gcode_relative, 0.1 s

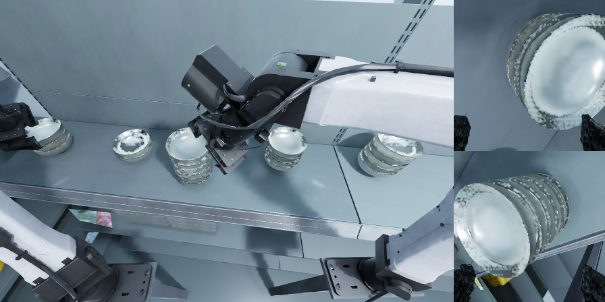R 237 71 206, 38 37 -85, -62 -58 -53, 80. L 359 604 129, 34 16 -93, 84 39 38, 80. Camera -35 44 527, 64 -3 -77, -3 -100 2

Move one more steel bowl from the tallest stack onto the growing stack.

T1 G91 G1 X-0.5 Y-13.5 Z-0.2 A0.0 B0.1 C-1.7 S79.8
T2 G91 G1 X-4.0 Y-12.0 Z3.0 A-0.1 B-0.1 C-1.2 S79.6
